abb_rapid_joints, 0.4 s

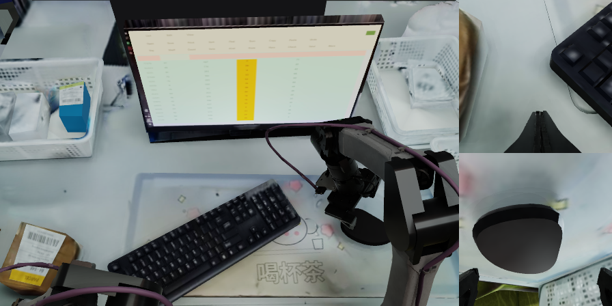R joints 11 113 79 -73 23 -34, 300 -239 75, -18 -44 -88, 76 -63 16, 88. L joints 81 78 26 -40 44 94, 140 368 44, 68 -13 -72, -21 -98 -2, 0. Camera -119 77 883, 59 -2 -81, -3 -100 0
T_ROB_R: MoveAbsJ [10.7,112.7,79.2,-73.2,23.2,-33.6], vmax, fine, tool0;
T_ROB_R: g_MoveTo 88.5;
T_ROB_L: MoveAbsJ [80.6,77.7,26.4,-40.2,43.5,93.9], vmax, fine, tool0;
T_ROB_L: g_MoveTo 0.0;

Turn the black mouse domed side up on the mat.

T_ROB_R: MoveAbsJ [11.4,112.3,78.2,-77.7,23.8,-33.8], vmax, fine, tool0;
T_ROB_R: g_MoveTo 89.4;
T_ROB_L: MoveAbsJ [78.9,76.4,25.6,-40.5,47.3,94.2], vmax, fine, tool0;
